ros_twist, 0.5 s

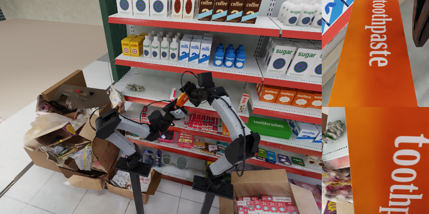R 270 -11 386, 62 60 -50, 6 -68 -73, 83. L 253 25 335, 89 -29 35, 5 -70 -71, 41. Camera -564 -102 914, 77 22 -60, 27 -96 0

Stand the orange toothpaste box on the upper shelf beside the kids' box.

right_twist: {linear: {x: 0.002, y: 0.003, z: -0.003}, angular: {x: 0.00, y: 0.00, z: 0.00}}
right_gripper: {position: 0.084}
left_twist: {linear: {x: 0.000, y: -0.001, z: 0.000}, angular: {x: 0.00, y: 0.00, z: 0.00}}
left_gripper: {position: 0.034}
